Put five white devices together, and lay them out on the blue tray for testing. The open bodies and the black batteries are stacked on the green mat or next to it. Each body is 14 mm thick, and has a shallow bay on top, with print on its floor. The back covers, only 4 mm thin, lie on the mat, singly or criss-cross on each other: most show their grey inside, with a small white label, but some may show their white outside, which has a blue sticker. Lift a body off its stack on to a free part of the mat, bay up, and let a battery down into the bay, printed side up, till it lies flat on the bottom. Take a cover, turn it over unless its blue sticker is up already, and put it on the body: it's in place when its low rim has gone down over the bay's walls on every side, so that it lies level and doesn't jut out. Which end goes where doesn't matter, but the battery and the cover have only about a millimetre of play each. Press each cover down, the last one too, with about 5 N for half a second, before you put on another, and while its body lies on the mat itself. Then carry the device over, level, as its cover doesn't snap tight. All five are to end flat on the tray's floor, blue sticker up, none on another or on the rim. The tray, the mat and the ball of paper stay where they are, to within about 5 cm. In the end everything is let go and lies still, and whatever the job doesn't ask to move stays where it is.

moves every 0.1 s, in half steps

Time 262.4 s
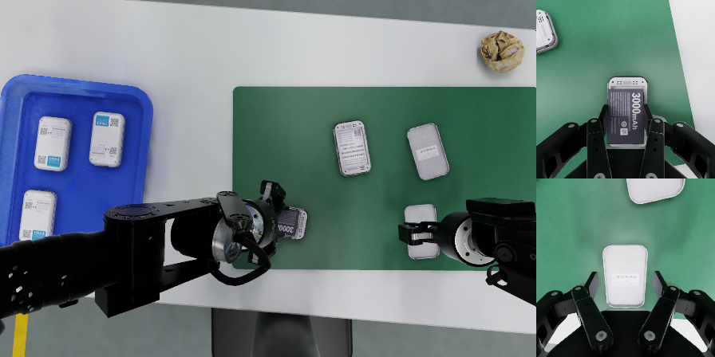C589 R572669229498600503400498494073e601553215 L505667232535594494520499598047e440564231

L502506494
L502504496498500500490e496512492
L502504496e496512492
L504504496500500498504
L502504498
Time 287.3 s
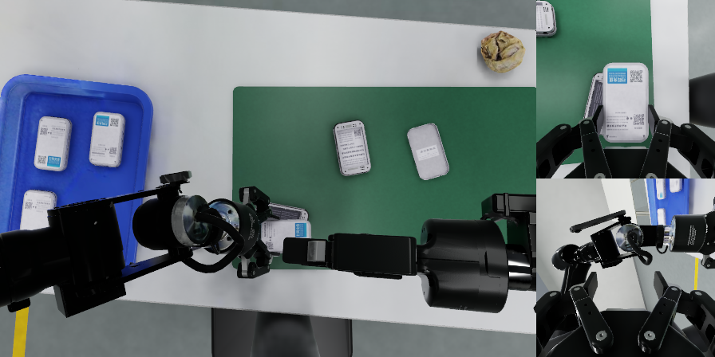C589 R503586234404527504475407527075e612542207 L502657226544587478503524597059e430561230

L498538536539528514500
L497534530533524513500
L497528526527520511500
L497526524524518509500
L497524522520516507500
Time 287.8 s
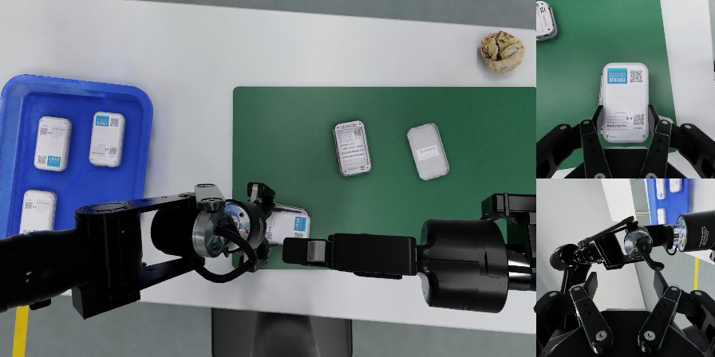C589 R503586234404527504475407527075e612542207 L502663230536592488514507599059e435562231

L497522520520514507500
L499520518516512507500
L499514514512510505500
L498510510510506504500
L498506508506504502500
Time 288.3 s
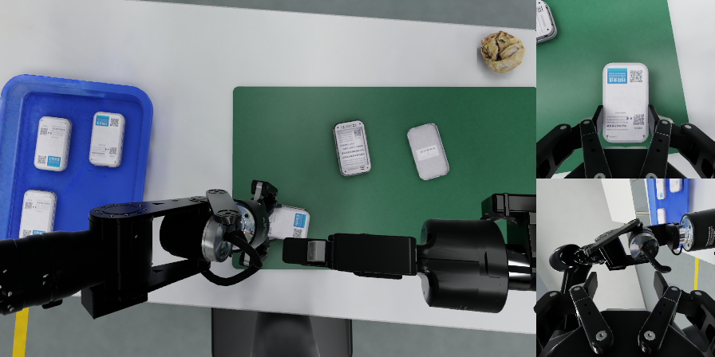C589 R503586234404527504475407527075e612542207 L502665232534594492518501598059e437562231

L498504506
L498502504
L498502502
hold
hold
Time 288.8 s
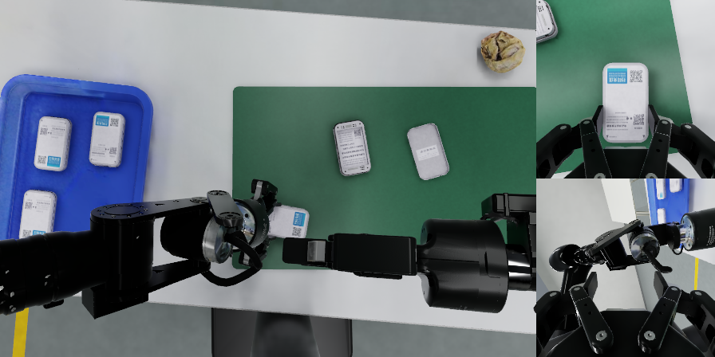C589 R503586234404527504475407527075e612542208 L501666233533594494519500598059e437562231

R500516502502500494500e496502504
R504564510505498480500e489512513
R513634521514496457500e473526523
R532714537523494433500e456544538
R557782555532490408500e436560547
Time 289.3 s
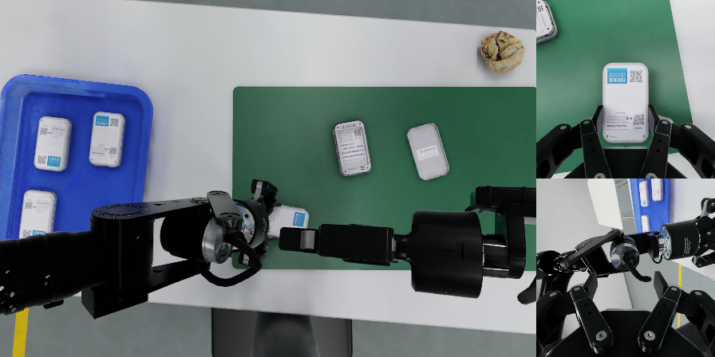C589 R504594235407536504466409524075e610544209 L501666232533594494520500598059e437562231

R552742548528492421500e444552541
R581774564536490404500e428562543
R568708551529492427500e443548533
R595734572538490410500e426558535
R620742595547490398500e412564536
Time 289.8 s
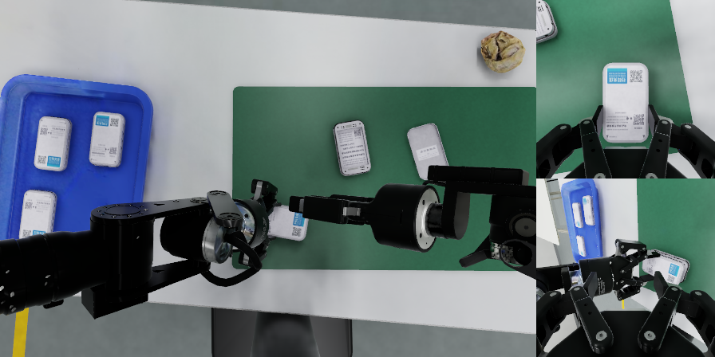C589 R513633244431572510428431507075e601552216 L501666233533594494520499598059e437562231

R606698581540492414500e423554530
R621688603550490406500e411558528
R625658616556490403500e405558524
R624632627560488403500e401556521
R612598625558490411500e407552514
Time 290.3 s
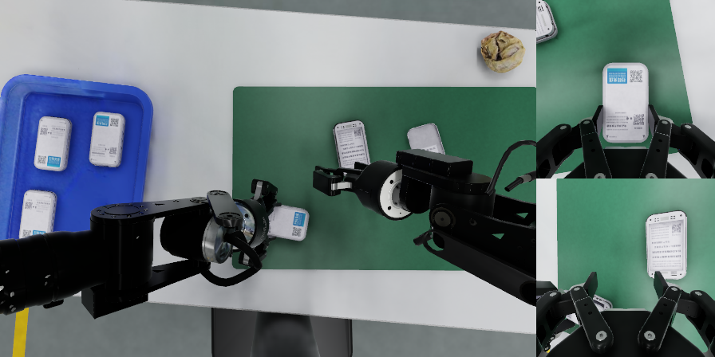C589 R529659258469591528405470491075e589560220 L501666233533594494520500598059e438562231

R587564604549492430500e422540510
R559538575536494450500e444528505
R538522548525496469500
R523512529515498481500
R515508517509498488500
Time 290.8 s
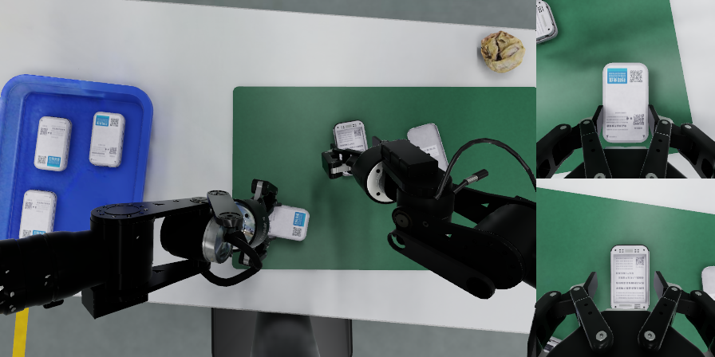C589 R537665268489590542401495485075e581564221 L501666233533594494520500598059e438562231

R510506510506500494500
R508504504
R506504500
R502502498
hold
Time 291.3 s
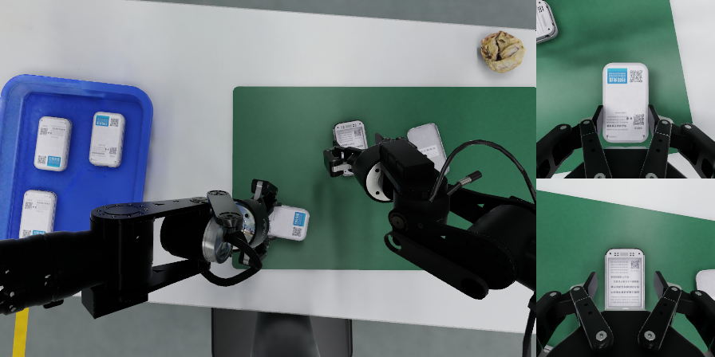C589 R538666270491589545401498484075e580565221 L501666233533594494520500598059e438563231

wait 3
R498512498 L502510500
R498524498 L502518500
R500534500 L504526500
R498534500 L506526496
R500534500 L504522494
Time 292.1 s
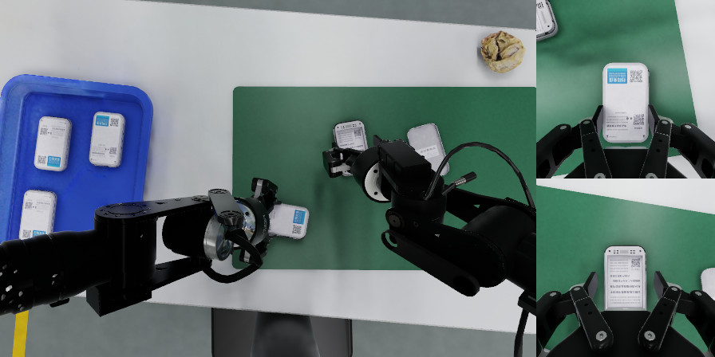C589 R538669269491589544401497485075e579566220 L502667233533594494519499598059e438563231

R500534500 L504516494
R500528502 L502514494
R498520502 L502514494
R498512502 L502510494
R498508502 L502508496
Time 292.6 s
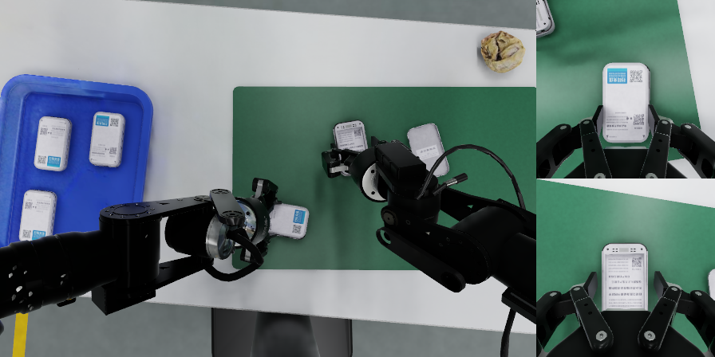C589 R538673269491589544401497485075e576568219 L502669233533594494519499598059e439565230

R498504502 L502506496
L502504496
L502504494
L502504494
R500500500500500498475 L500502494500502500514
